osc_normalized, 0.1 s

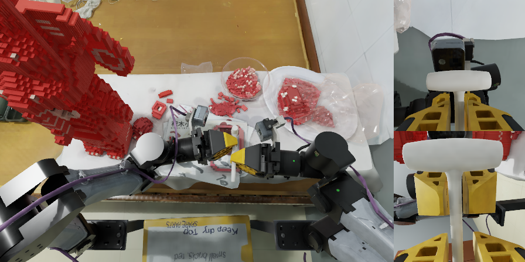R 176 -76 222, 11 99 -12, -2 -12 -99, 17. L 215 -68 223, 14 -98 13, 2 13 99, 11. Camera 61 15 747, 33 0 -94, 0 -100 0

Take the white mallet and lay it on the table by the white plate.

[-0.002, 0.000, 0.001, 0.000, 0.000, 0.000, 1.00, -0.001, 0.000, 0.002, 0.000, 0.000, 0.000, 1.00]
